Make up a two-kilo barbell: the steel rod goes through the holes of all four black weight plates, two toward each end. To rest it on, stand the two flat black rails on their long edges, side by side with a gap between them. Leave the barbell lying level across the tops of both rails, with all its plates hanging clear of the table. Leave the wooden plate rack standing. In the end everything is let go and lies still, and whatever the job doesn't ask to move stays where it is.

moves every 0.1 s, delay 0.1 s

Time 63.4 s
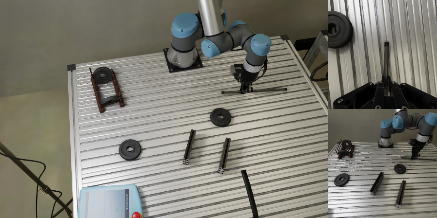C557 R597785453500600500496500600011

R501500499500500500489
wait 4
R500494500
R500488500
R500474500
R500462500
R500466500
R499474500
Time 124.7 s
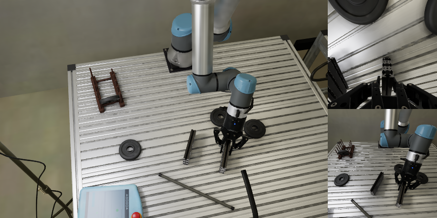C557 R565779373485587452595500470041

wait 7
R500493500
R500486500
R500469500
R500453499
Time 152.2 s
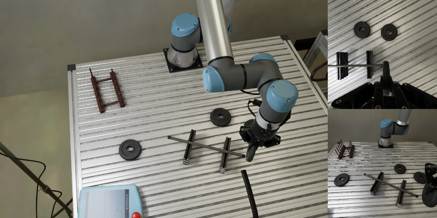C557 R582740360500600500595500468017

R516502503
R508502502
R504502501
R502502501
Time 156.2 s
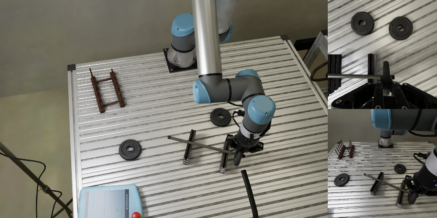C557 R575764366500600501595501470017

R492498502
R492498502
R493499501
R494499501
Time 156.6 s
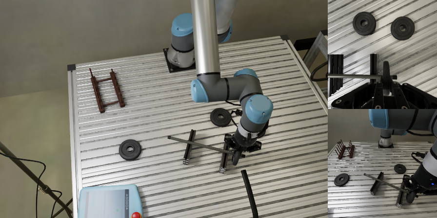C557 R573764367500600501595501470017

R494499501
R495498501
R495498501
R495498501
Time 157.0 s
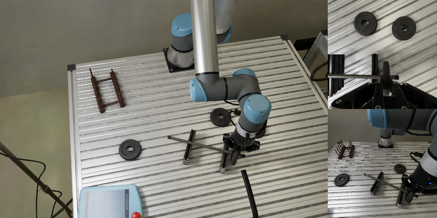C557 R572764367500600501595501470017

R495498501
R495498500
R495498500
R495498500
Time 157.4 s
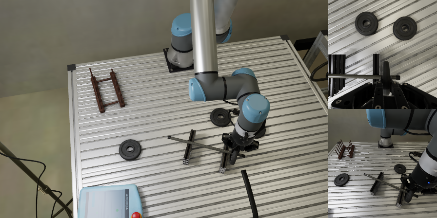C557 R571764367500600501595501470017

R496498501
R496499501
R496499501
R496499500
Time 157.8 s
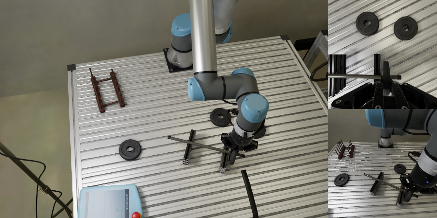C557 R570764368500600501595501470017

R497498500
R498498500
R498498500
R499498500
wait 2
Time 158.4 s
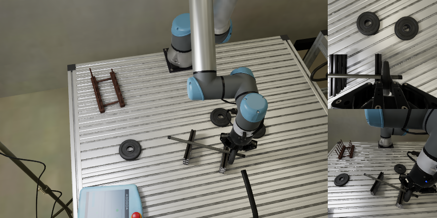C557 R569764368500600501595500470017

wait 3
R499502500
R497503500
R497504500
R497505500
R498505500
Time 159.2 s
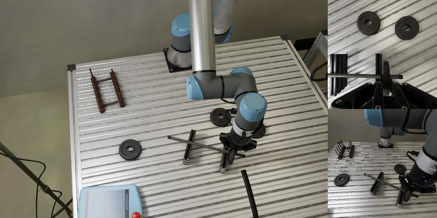C557 R569764368500600500595500470017

R499505500
R499504500
R500503500
R500503500500500500514
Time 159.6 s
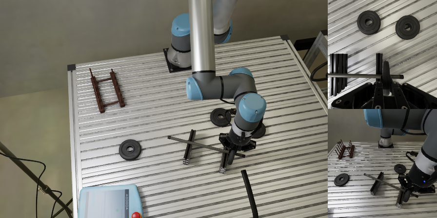C557 R568764368500600500595500470017

R500503500500500500508
R500502500500500500508
R500502501500500500508
hold
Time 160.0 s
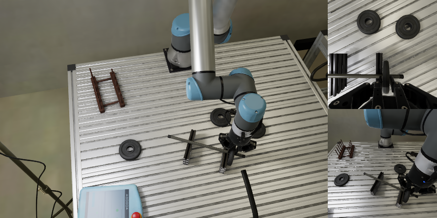C557 R568765367500600500595500470025

hold
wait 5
R500493499
R500487499
R500470499500500500540
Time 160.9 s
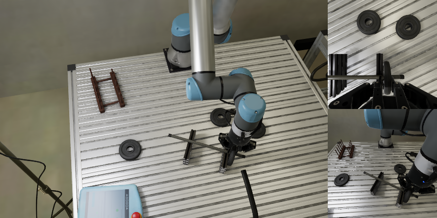C557 R568765368500600500595500470025

R500454498500500500540
R500458499500500500540
R500468499499500500540
R500480499499500499540
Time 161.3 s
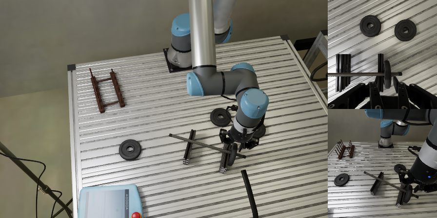C557 R569758368500600501595501470050

R500488499499500499530
R500493499499500499522
R500495499500500500522
R500497499500500500507
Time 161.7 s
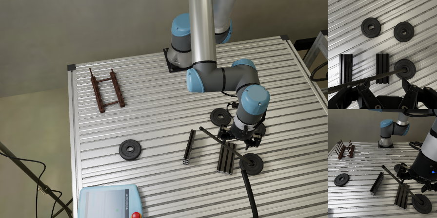C557 R568754368500600500595500470084

R500498499
hold
hold
hold
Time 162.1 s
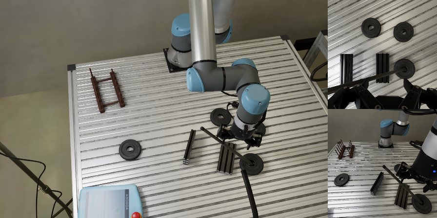C557 R568753368500600500595500470087

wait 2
R501500500
R502499500
R503497499
R505496499
R506495499
R506494499
R507493499
R507492499
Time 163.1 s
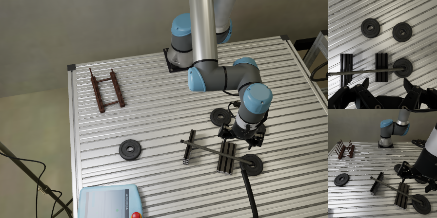C557 R570752367500600500595500470087

R508491498
R509490498
R510489498
R510489498
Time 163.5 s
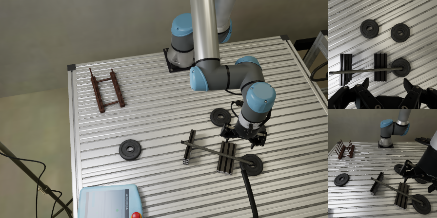C557 R571750367500600500595500470087

R511487497
R512486497
R515483496
R517481496
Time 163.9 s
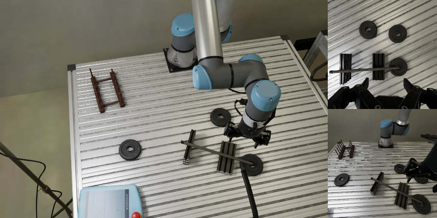C557 R574746366500600500595500470087

R520478495
R522475495
R517481496
R512487497
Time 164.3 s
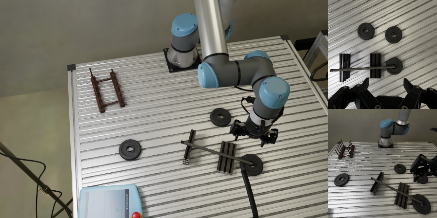C557 R578741365500600500595500470087

R507493499
R504497499
R503499500
hold
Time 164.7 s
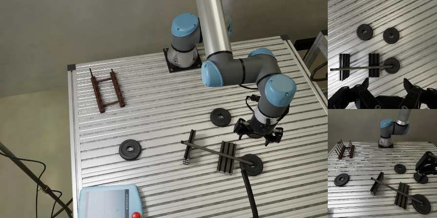C557 R580739364500600500595500470087

hold
hold
hold
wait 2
R494489501501491500460
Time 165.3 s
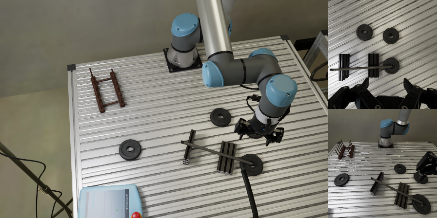C557 R581739364500600500595500470087

R489479503501483501460
R482468504502475501460
R476459505502470502490
R470455507503468502473
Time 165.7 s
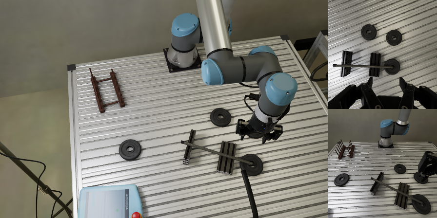C557 R579735365500600502598501482063

R465454509503467502489
R471464507502474502500
R479475505501482501500
R487485503501490501500
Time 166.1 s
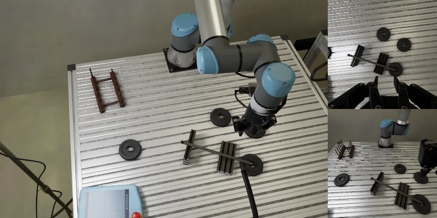C557 R572725367497600504600502507044

R493491501500495501500
R496494501
R497496500
R498497500
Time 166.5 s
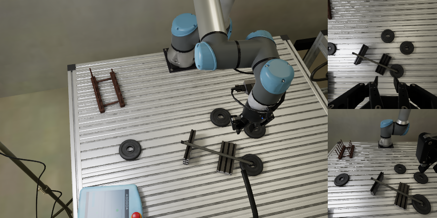C557 R570723367496600504599503514044

R499498500
hold
hold
hold
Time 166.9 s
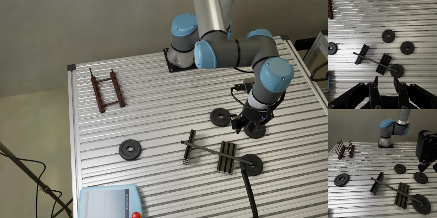C557 R569722367496600504599503514044

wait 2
R500503500500499500500
R499507499500496500500
R497514498501490500500
R495524498501484501500
R492533497502477502500
R490542497502471502500
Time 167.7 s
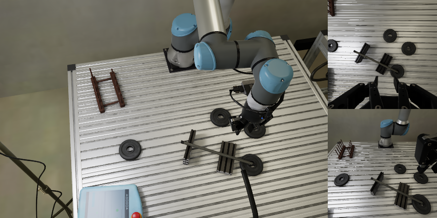C557 R569724367496600503598503521044

R488549498503465503500
R487554499503461503500
R486558501504458503500
R485560502505456503500
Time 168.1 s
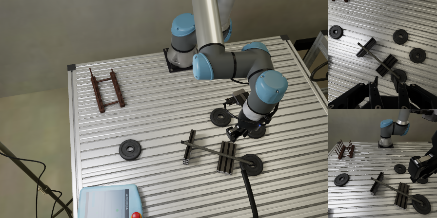C557 R566735366493600503589505546044

R484560504505455503500
R484559506506456504500
R484557508506457504500
R485553509506460503500
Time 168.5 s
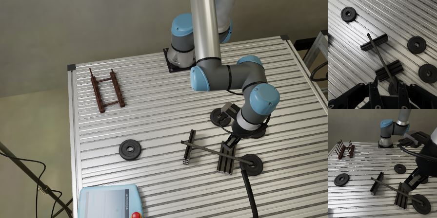C557 R563749367489599504566505575044

R487548510506463503500
R488542510506468502500
R490534509505474502500
R493526507504481502500
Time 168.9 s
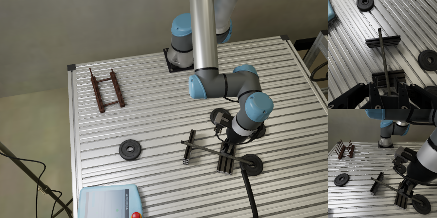C557 R560760369485599504540502592044

R495517505503487501500
R497511503502492501500
R498507502501496500500
R499505502
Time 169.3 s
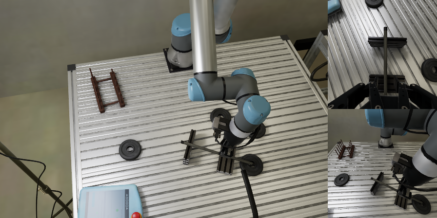C557 R558764370484599504528500596044

R499504502
R500503502
R500502501
hold
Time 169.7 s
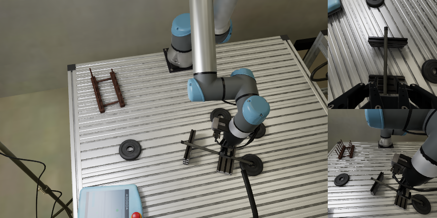C557 R558765370484599504527500596044

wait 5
R499506500
R497511500
R496515500
R495519501
R495521501
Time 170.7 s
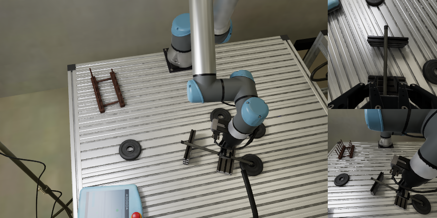C557 R558767370484599505527500596044

R496517501
R496515501
R497513501
R497511501
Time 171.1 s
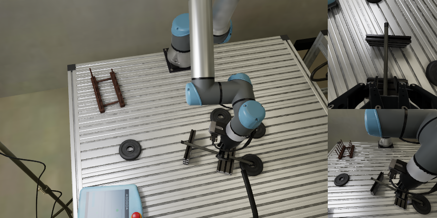C557 R557772370484599505527500596044

R498510500
R498508500
R499507500
R499505500500500501460
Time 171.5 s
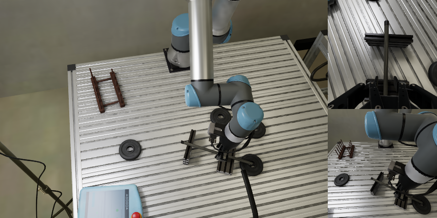C557 R556774371484599505527500596044

R499503500500500501460
R499502500500500501460
hold
R500500500500500500473
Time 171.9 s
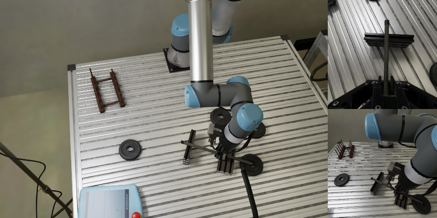C557 R556775371483598505527500596019

R501500500500500500488
R501500500500500500489
R501500500500500500489
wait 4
R500495500
R500490500
R500477500
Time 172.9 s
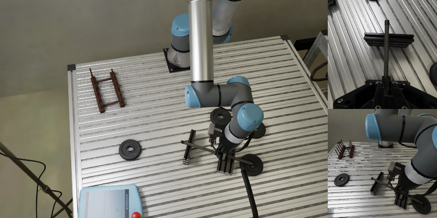C557 R556775371483598505527500596011

R500464499
R496457493498504495490
R492455488496507490490
R492465488496507490490
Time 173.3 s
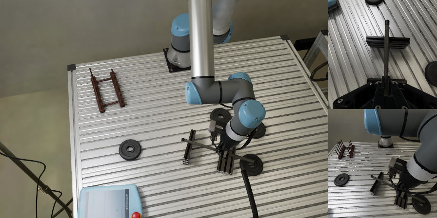C557 R556769370484599505527499596011

R493475490497506492490
R496484494498503495490
R498491496499502498490
R499494498
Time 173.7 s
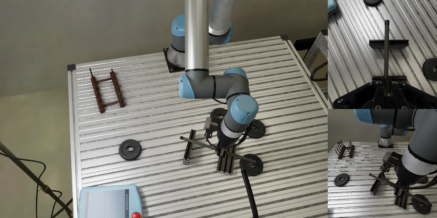C557 R555762368491600503532500595011

R499496498
R499497499
R499498499
hold
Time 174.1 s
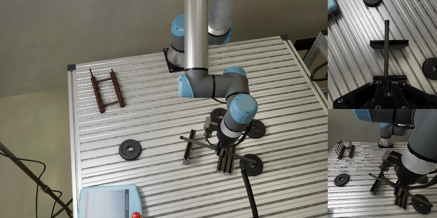C557 R554761368492600503533500594011

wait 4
R495505490500500499490
R481516465499502497490
R462533433499503495490
R442550408498505493490
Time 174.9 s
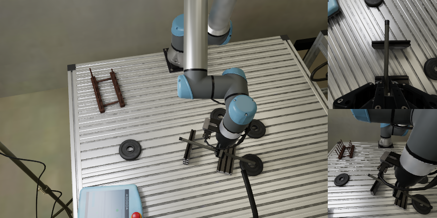C557 R553762365492600503533500594011

R449544421498504494490
R443550421498504494490
R450544437498503495490
R463533455499503496490
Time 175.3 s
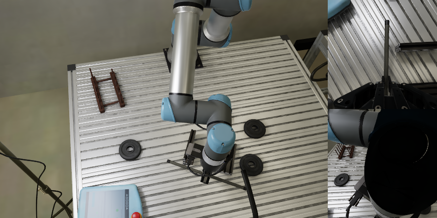C557 R540772345497600501537500593011

R476523472499502498490
R487513485
R494508493
R497505497
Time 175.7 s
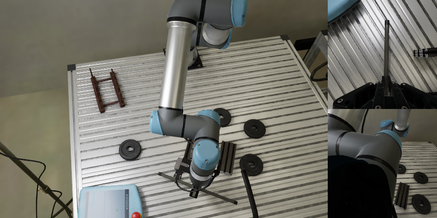C557 R532778337499600500539500592011

R499503499
R499502500
hold
hold
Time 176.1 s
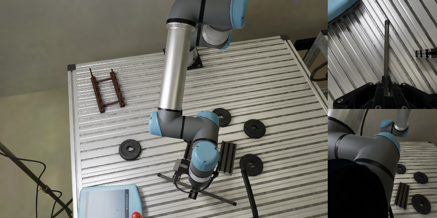C557 R532779336500600500539500592011

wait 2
R500505501
R500511501
R500514501
R500515501
R500513501501499500490
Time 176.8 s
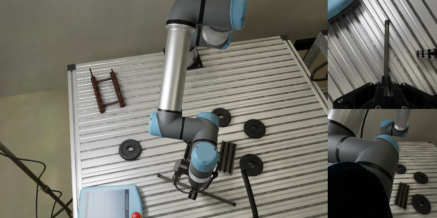C557 R532781336500600500539500592011

R500511501
R500509501
R500507500
R500505500
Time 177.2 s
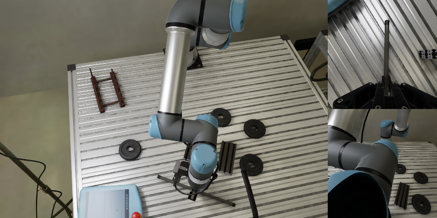C557 R532784336500600500538500592011

R500504500
R500502500
hold
R500501500500500500515
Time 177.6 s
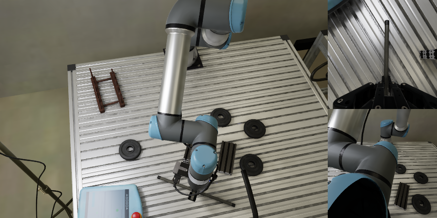C557 R532785336500600500538500593011

R500501500500500500515
R500501500500500500515
R500500500500500500515
R500500500500500500505
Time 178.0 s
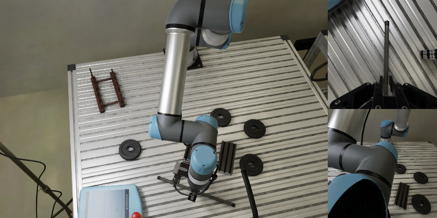C557 R532785336500600500538500593024

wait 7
R500493500
R500486501
R500469501
R500452499
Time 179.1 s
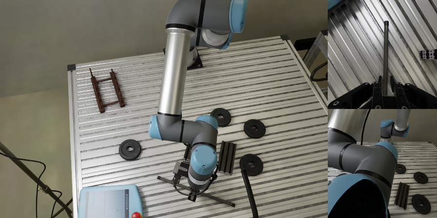C557 R532784337500600501538499593026

R503446502497493503540
R505445506495485507540
R510447512494478511540
R514450517493474513540
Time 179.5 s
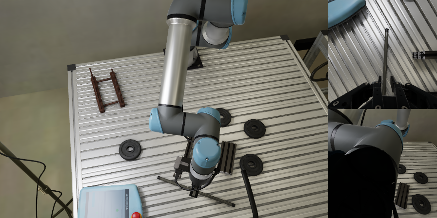C557 R532773337498600499533502594035

R518452522493472514530
R522452525492471515514
R518464521494477511507
R513475515496484508506
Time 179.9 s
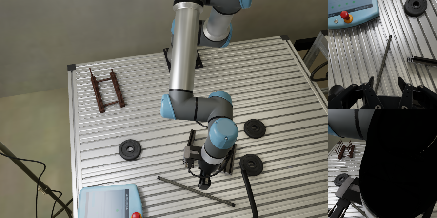C557 R536762342487599492511509599069

R508485509497491504500
R504491504499495502500
R502495502
R501496500
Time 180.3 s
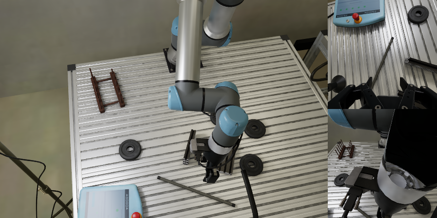C557 R538757345484598488500512599073

R501498500
hold
hold
hold
